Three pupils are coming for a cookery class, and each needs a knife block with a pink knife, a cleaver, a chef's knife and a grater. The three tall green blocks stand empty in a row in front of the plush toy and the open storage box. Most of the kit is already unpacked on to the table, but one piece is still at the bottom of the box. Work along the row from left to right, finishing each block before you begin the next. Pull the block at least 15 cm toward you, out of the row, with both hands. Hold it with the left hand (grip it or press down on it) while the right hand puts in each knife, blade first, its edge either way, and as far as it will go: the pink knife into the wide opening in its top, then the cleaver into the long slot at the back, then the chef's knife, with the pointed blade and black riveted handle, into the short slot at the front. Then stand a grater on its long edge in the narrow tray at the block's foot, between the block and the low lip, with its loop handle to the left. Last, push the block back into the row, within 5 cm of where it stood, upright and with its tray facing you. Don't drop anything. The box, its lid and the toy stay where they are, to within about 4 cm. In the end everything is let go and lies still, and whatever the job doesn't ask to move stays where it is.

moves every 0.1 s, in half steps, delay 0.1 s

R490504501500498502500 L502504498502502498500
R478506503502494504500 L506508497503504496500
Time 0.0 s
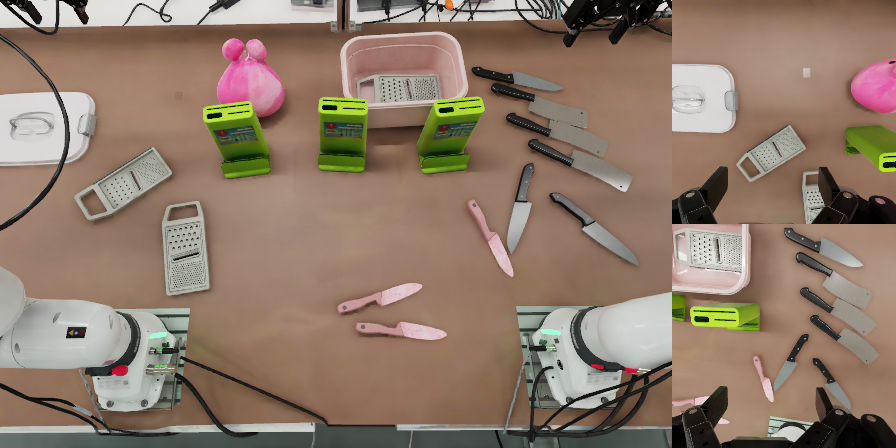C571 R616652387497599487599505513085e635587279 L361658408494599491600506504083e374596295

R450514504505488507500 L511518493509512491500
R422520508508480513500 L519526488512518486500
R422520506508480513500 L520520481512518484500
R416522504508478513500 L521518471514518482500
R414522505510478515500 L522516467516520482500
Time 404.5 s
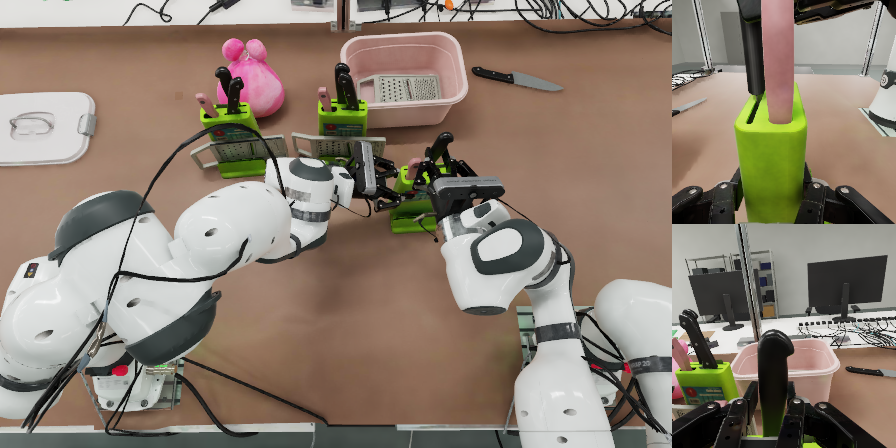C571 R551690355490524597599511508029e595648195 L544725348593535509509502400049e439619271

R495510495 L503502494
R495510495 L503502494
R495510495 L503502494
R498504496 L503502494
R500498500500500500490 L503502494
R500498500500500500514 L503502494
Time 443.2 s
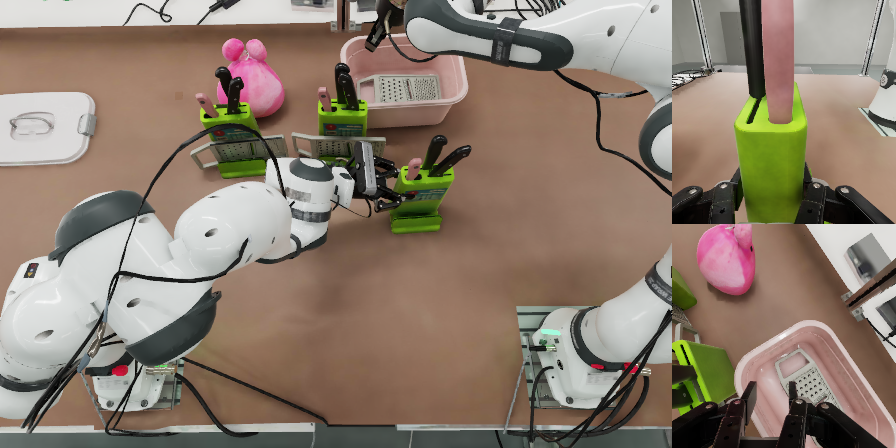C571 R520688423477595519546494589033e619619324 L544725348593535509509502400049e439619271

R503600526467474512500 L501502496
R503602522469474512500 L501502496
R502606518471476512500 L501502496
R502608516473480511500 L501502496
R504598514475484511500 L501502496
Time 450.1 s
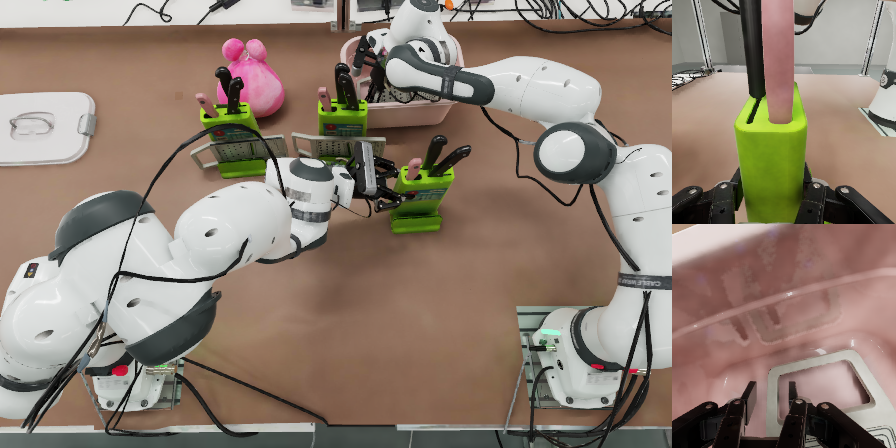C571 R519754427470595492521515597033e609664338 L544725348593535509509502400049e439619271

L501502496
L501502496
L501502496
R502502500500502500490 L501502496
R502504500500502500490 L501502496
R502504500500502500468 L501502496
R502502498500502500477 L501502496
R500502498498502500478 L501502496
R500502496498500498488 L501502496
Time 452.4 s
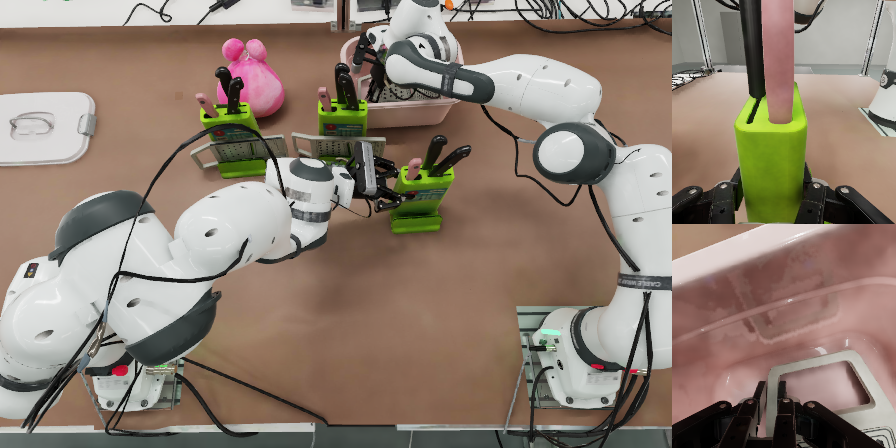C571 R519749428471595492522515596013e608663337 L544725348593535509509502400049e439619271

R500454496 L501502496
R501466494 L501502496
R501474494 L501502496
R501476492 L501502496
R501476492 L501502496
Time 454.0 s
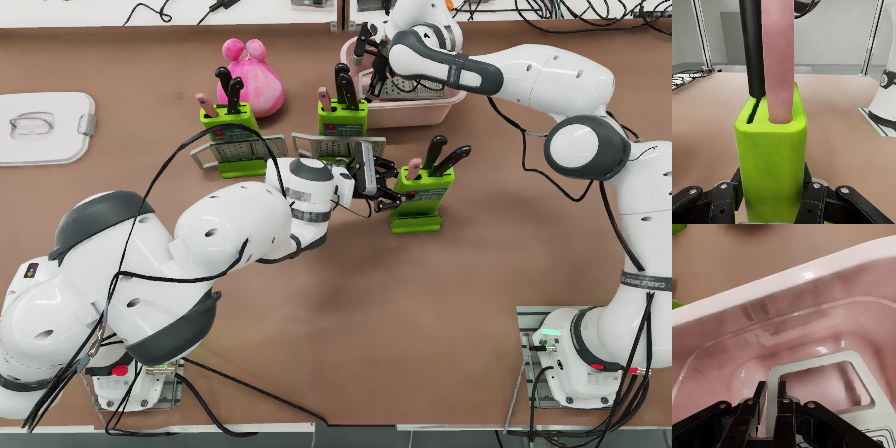C571 R520744427471595491521516596013e610658338 L544725348593535509509502400049e439619271

R497500504 L501502496
R497500504 L501502496
R497500504 L501502496
R497500504 L501502496
R497500504 L501502496
R497500504 L501502496
R499500504 L501502496
R498502502 L501502496
L501502496
R498492502 L501502496
R498484502 L501502496
R498460502 L501502496
R500436500 L501502496
R503408496 L501502496
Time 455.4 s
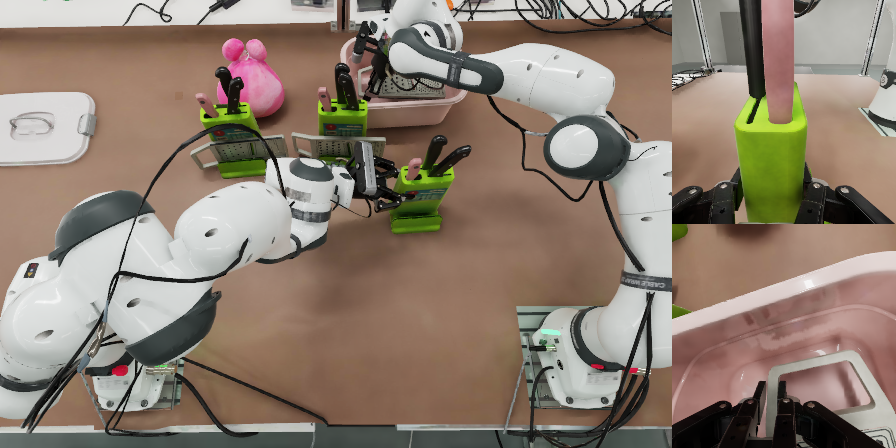C571 R519739428470595493522514597013e610655337 L544725348593535509509502400049e439619271

R507388493 L501502496
R509378491 L501502496
R513378490 L501502496
R516380486499502494490e508434487 L501502496
R522384481501504490490 L501502496
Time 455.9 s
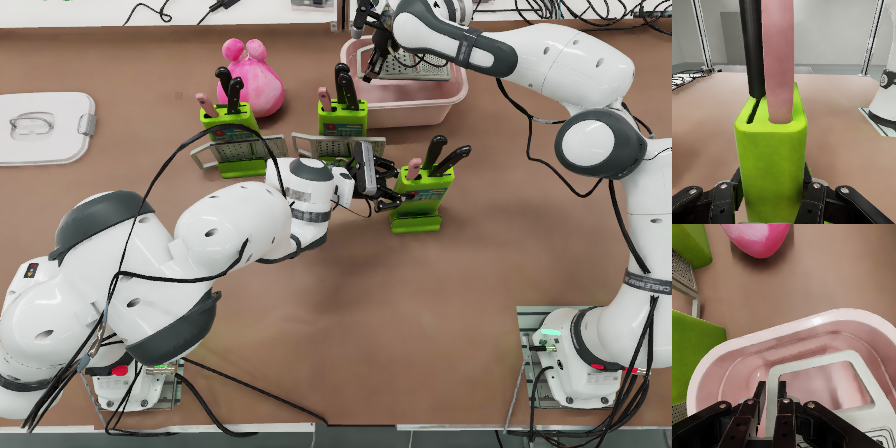C571 R518719428469595493521514597013e610647335 L544725348593535509509502400049e439619271

R536382467504508481490 L501502496
R550382451508510471490 L501502496
R566386429511512462490 L501502496
R586390417516514454490 L501502496
R601402403520514449490 L501502496
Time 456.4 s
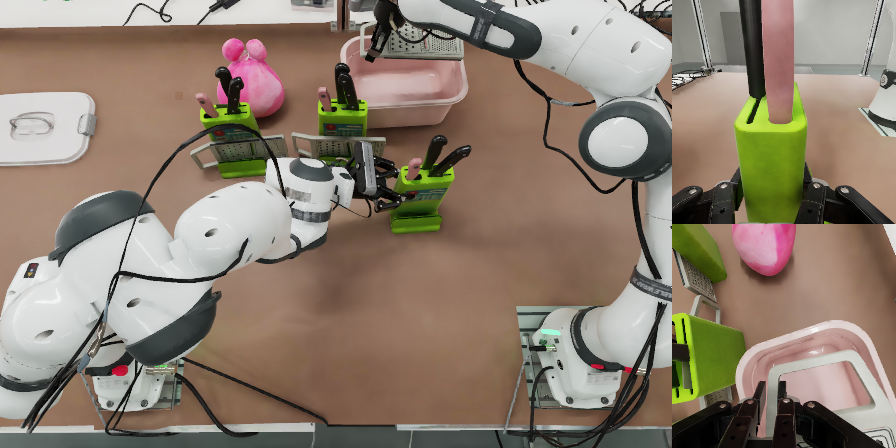C571 R519694422478598499527507596013e612631329 L544725348593535509509502400049e439619271

R607410392522514447490 L501502496
R604422380522514451490 L501502496
R599430373520514453490 L501502496
R588448380519512461490 L501502496
R577460392518510468490 L501502496
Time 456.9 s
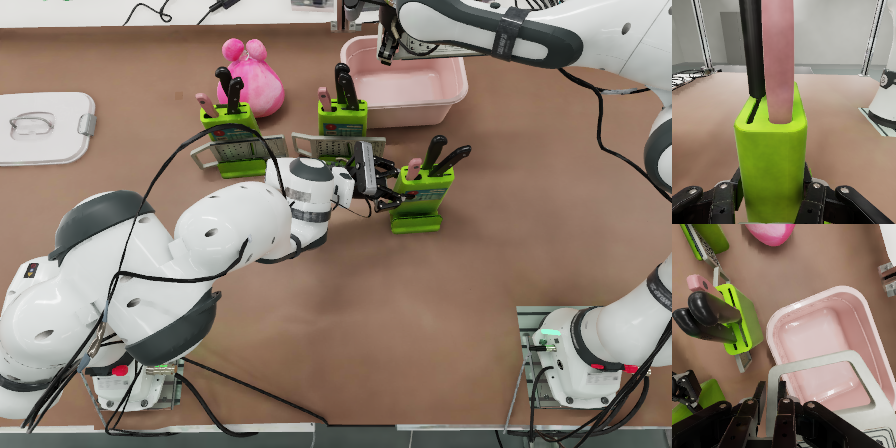C571 R529675398502599511534489594013e617607312 L544725348593535509509502400049e439619271

R566470401515508474490 L501502496
R558484430512506480490 L501502496
R548488432510506485490 L501502496
R539488427508506487490 L501502496
R532484413509506489490 L501502496
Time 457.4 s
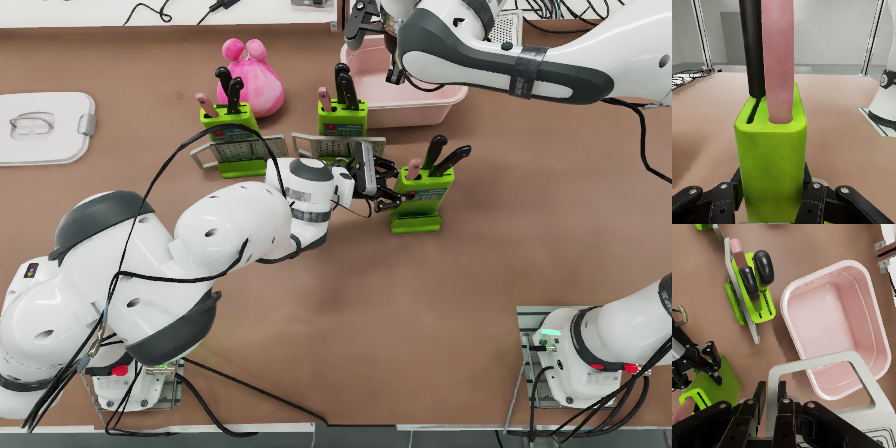C571 R532671383511598516534481592013e619597298 L544725348593535509509502400049e439619271

R530486430509504491490 L501502496
R527486426509504491490 L501502496
R527488424509504493490 L501502496
R522488417509506495490 L501502496
R524492435509504495490 L501502496
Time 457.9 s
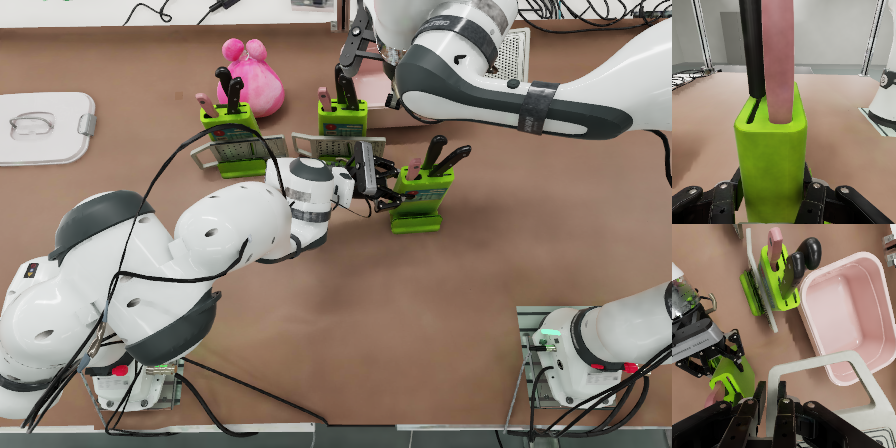C571 R531668369513598518534479592013e620592288 L544725348593535509509502400049e439619271

R524494433509504495490 L501502496
R519496429510504497490 L501502496
R516498419510504497490 L501502496
R518498437510504497490 L501502496
R516500436510504497490 L501502496
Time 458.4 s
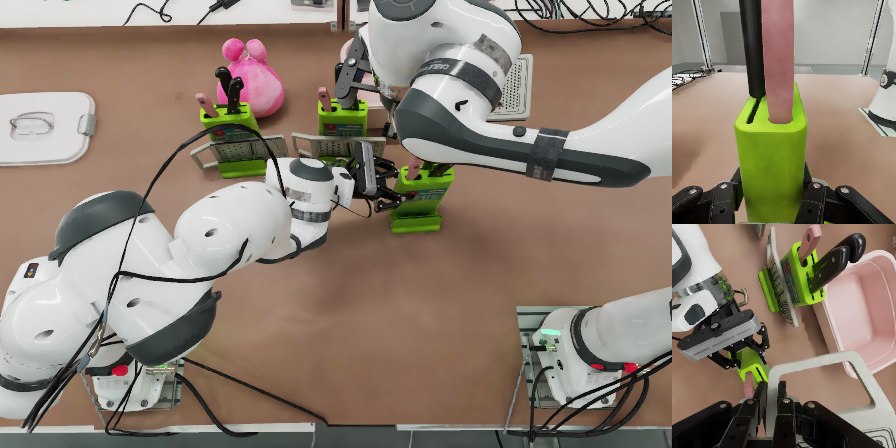C571 R529666353513597520533477591013e621588275 L544725348593535509509502400049e439619271

R512502432510504499490 L501502496
R506506423508502501490 L501502496
R508504438508502499490 L501502496
R508506436510502501490e513494430 L501502496
R506510435508502501490 L501502496
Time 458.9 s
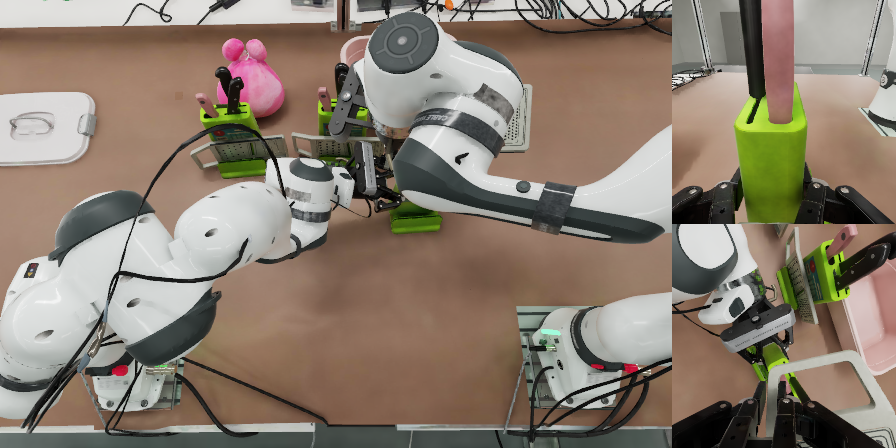C571 R527667340512597521533476591013e621587265 L544725348593535509509502400049e439619271

R501514423506502503490 L501502496
R507512443506502503490 L501502496
R507512445507502505490 L501502496
R505516443505502505490 L501502496
R502520433505502507490 L501502496
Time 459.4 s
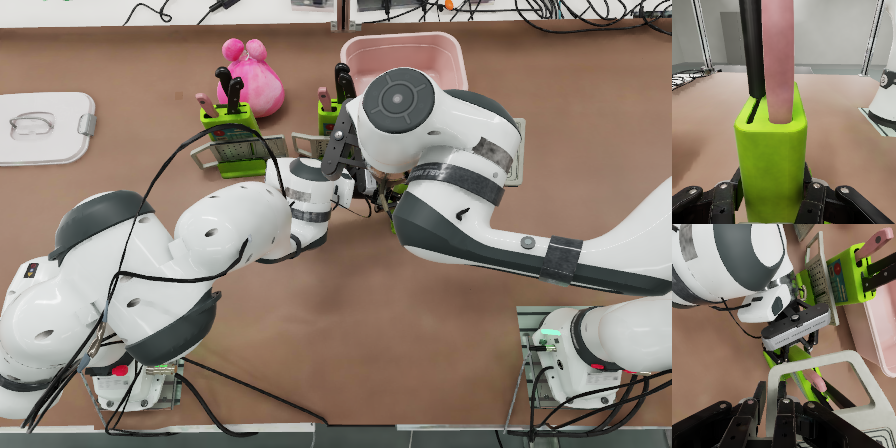C571 R522670324508597521532478592013e623587256 L544725348593535509509502400049e439619271

R506518449505502505490 L501502496
R503522447505502505490 L501502496
R501528443503500508490 L501502496
R496536434501500510490 L501502496
R502530451503500508490 L501502496
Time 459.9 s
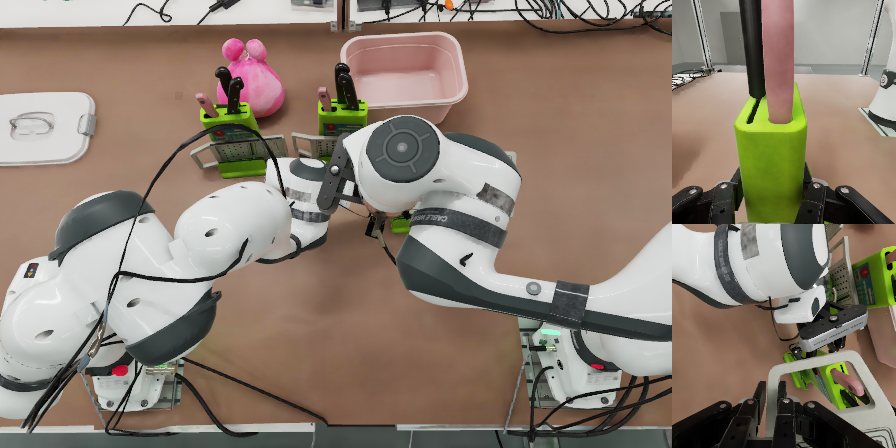C571 R519675312503598519531481593013e625587251 L544725348593535509509502400049e439619271

R502536451503500508490 L501502496
R500542452501500510490 L501502496
R495550444498500512490 L501502496
R501542460499502508490 L501502496
R503548463499500508490 L501502496
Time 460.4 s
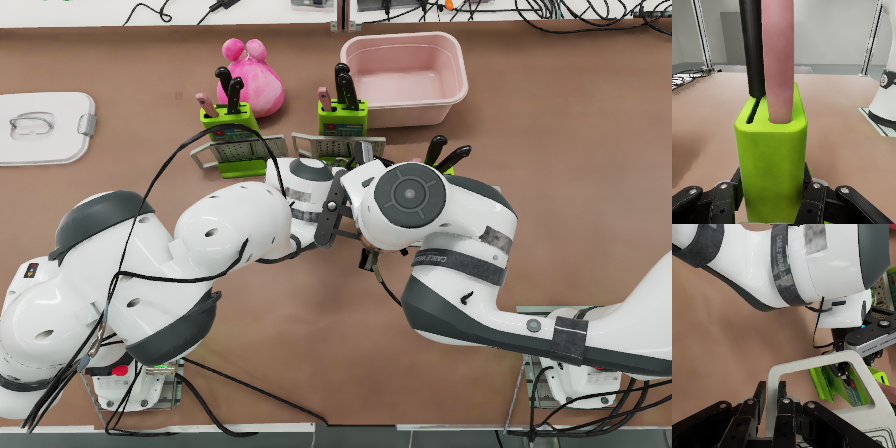C571 R515683300496599515530487595013e626587248 L544725348593535509509502400049e439619271

R502556464497500510490 L501502496
R497568458494498515490 L501502496
R502556469495498511490 L501502496
R503564475493496511490 L501502496
R501572480491496511490 L501502496
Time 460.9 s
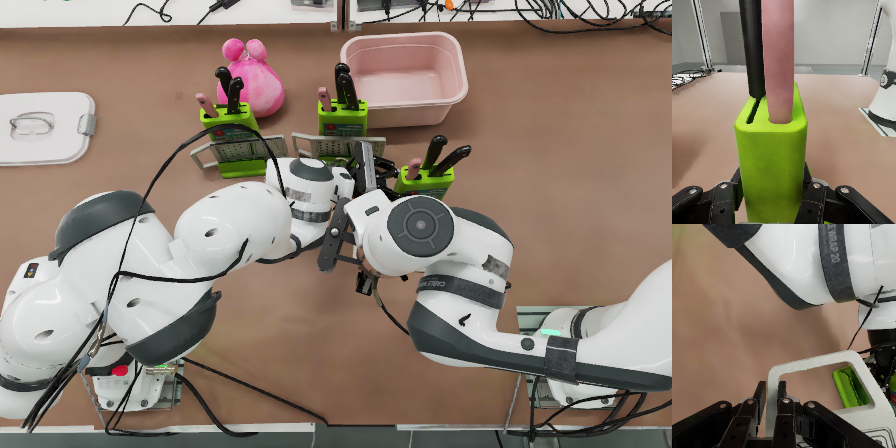C571 R513694291487599510530495595013e627587248 L544725348593535509509502400049e439619271

R497586476488494514490 L501502496
R498574482489492509490 L501502496
R498582486487492508490 L501502496
R497588490483492510490 L501502496
R495600491481492512490 L501502496
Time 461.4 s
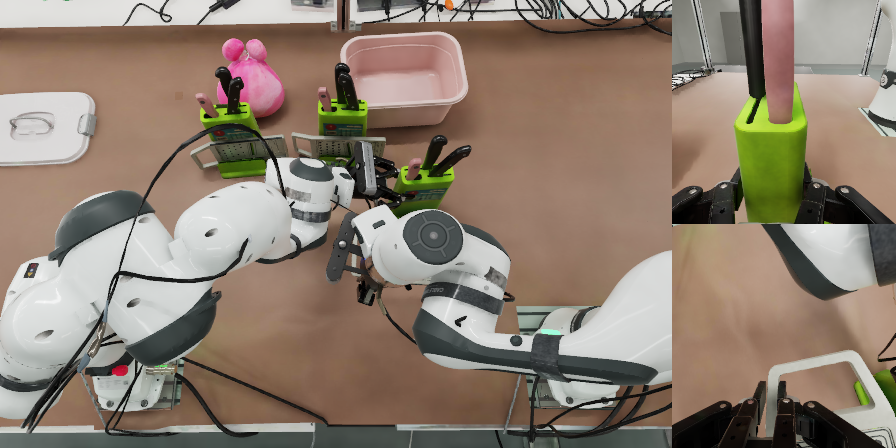C571 R512705288480598504529502596013e625587252 L544725348593535509509502400049e439619271

R497584492483492508490 L501502496
R500588496483492508490 L501502496
R496590500483492508490 L501502496
R497598508483492510490 L501502496
R499584510487494508490 L501502496
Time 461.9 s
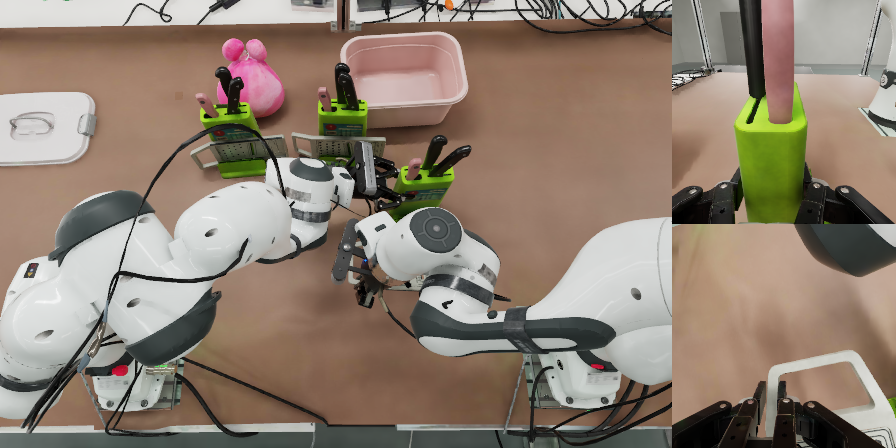C571 R511722287473596493525514596013e618588267 L544725348593535509509502400049e439619271

R499590510487494508490 L501502496
R497594510489494507490 L501502496
R499594512491494507490 L501502496
R501596508493494505490 L501502496
R500590502494492503490 L501502496
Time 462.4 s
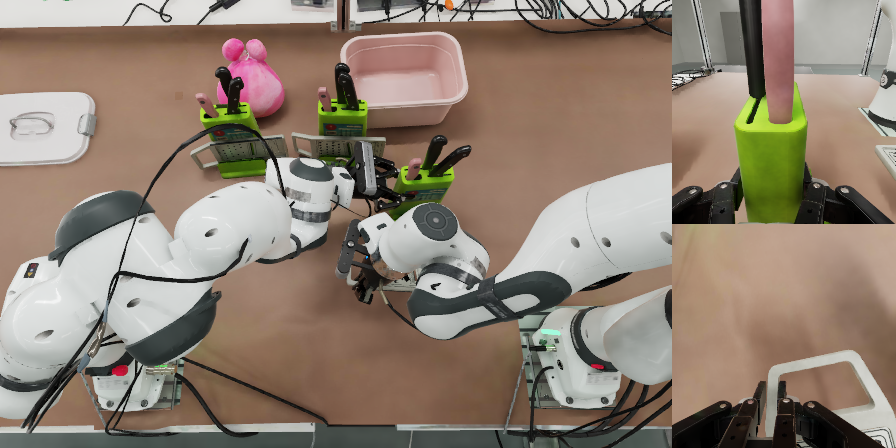C571 R511736290469594487525521594013e610593282 L544725348593535509509502400049e439619271

R500580496496492502490 L501502496
R495560495498492502490 L501502496
R494546497500494502490 L501502496
R492538499502494502490 L501502496
R494534501502494500490 L501502496
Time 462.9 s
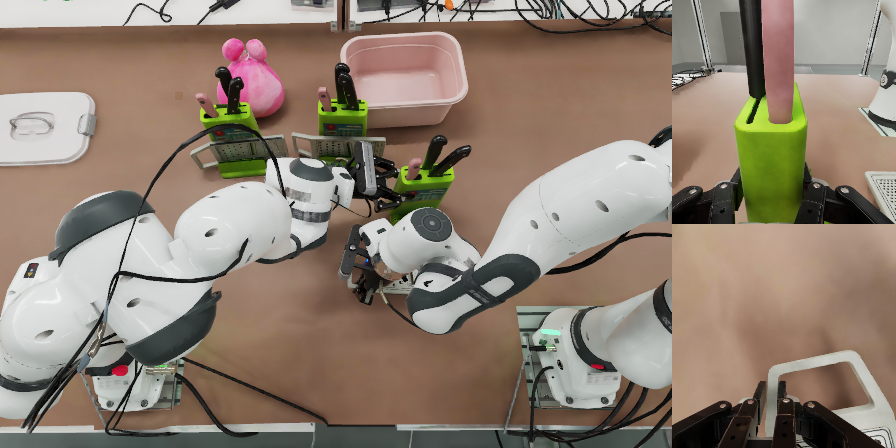C571 R511746289469594485524523594013e604599291 L544725348593535509509502400049e439619271

R496532499502494500490 L501502496
R496530499 L501502496
R498526498 L501502496
R498528500 L501502496
R498530500 L501502496
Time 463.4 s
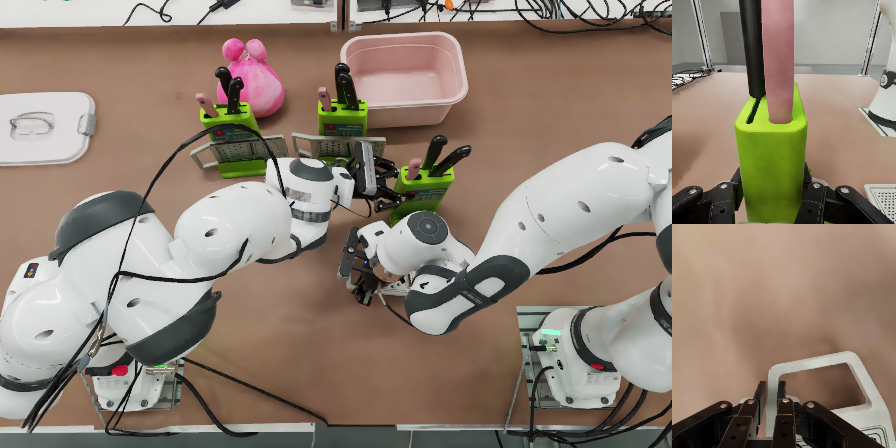C571 R511749289469594485524523594012e601601292 L544725348593535509509502400049e439619271

R498528500 L501502496
R498522498 L501502496
R498518498 L501502496
R498514498 L501502496
R500514498 L501502496
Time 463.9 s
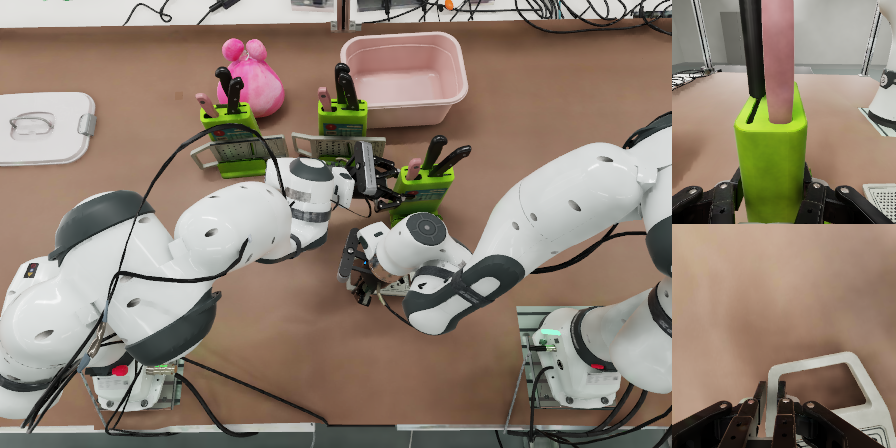C571 R510750289469594485523523595012e600602293 L544725348593535509509502400049e439619271

R500514498 L501502496
R500512498 L501502496
R498508498 L501502496
R498504500 L501502496
L501502496
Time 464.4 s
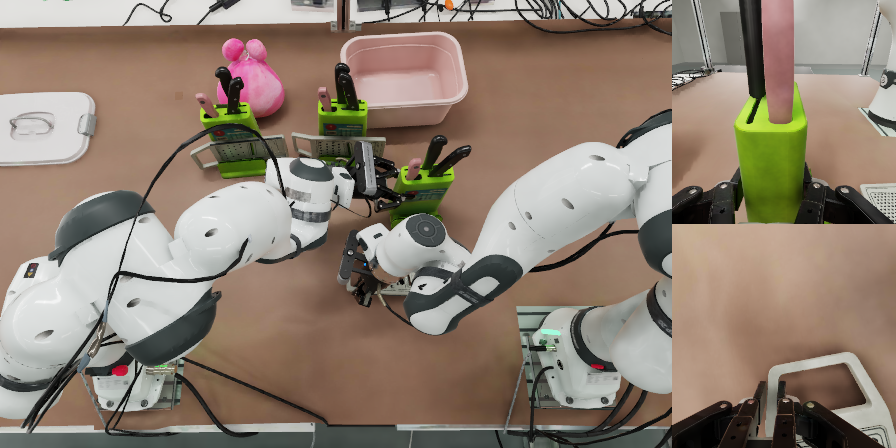C571 R510752289469594485521523595012e599603294 L544725348593535509509502400049e439619271

L501502496
L501502496
L501502496
L501502496
L501502496
L501502496
L501502496
L501502496
L501502496
L501502496
L501502496
L501502496
L501502496
L501502496
L501502496
L501502496
R502504500 L501502496
R502510500 L501502496
R502512500 L501502496
R502518500 L501502496
R502522502 L501502496
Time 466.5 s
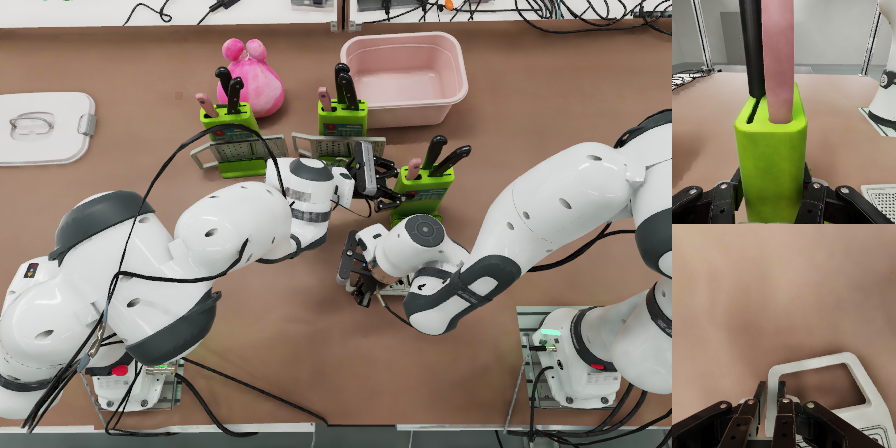C571 R510753289469594485522522595012e599603294 L544725348593535509509502400049e439619271

R502526502 L501502496
R502530502 L501502496
R500500500 L501502496
L501502496
L501502496
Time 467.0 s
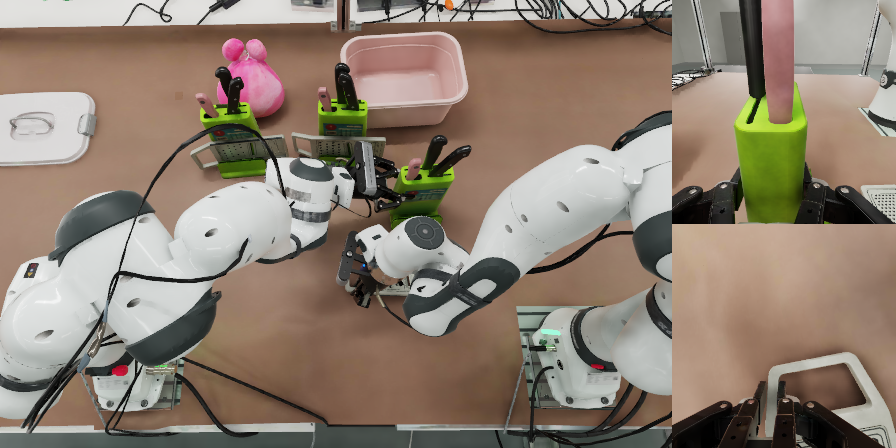C571 R510753289469594486522522595012e597603292 L544725348593535509509502400048e439619271

L501502496
R500506500502500500490 L501502496
R500512500506500497490 L501502496
R500518502508500497490 L501502496
R502524502510500497490 L501502496
R504522501508500497490 L501502496
R506518501506500497490 L501502496
R506516503504500498516 L501502496
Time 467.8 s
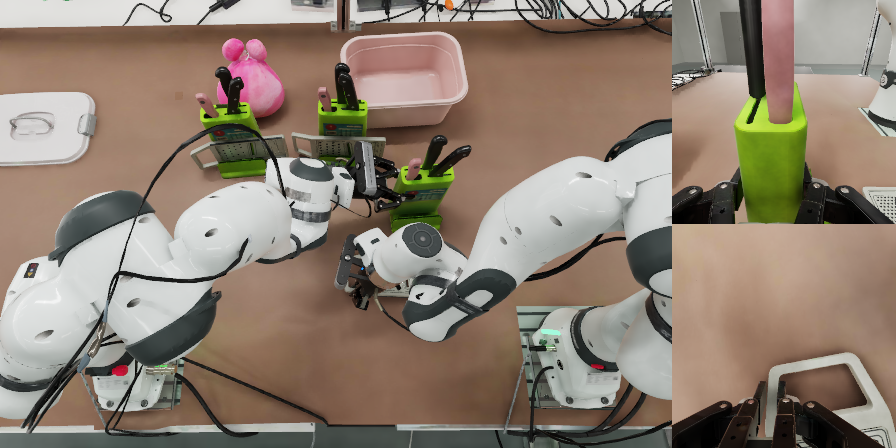C571 R509754289469595490522518596012e595603289 L544725348593535509509502400048e439619271

R506514503502500498516 L501502496
R506514503502500498516 L501502496
R506514503502500498508 L501502496
R506512503 L501502496
R504510500 L501502496
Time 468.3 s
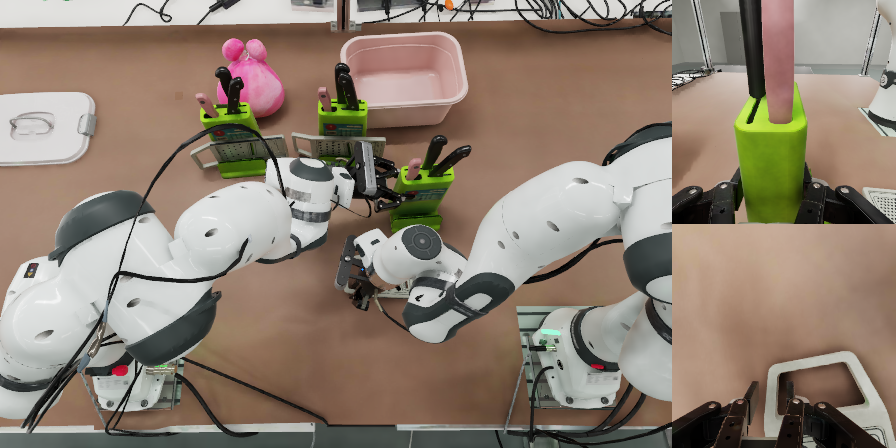C571 R510755289470595491522516596028e594604288 L544725348593535509509502400048e439619271

R502506500 L501502496
L501502496
L501502496
L501502496
L501502496
L501502496496500499523
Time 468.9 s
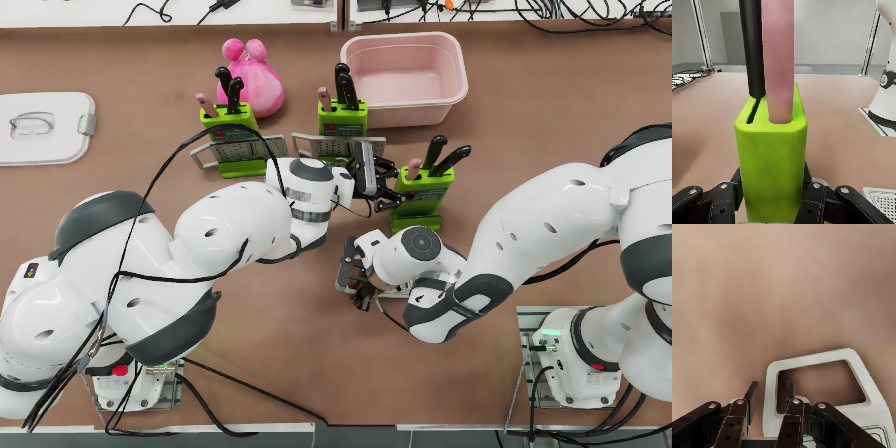C571 R510756289471595491522516596028e594604288 L544725348593535509509502400048e440619271

L501502496496500499523
L501502496496500499523
L501500496496500499519
L501488506498498496507
L501476510
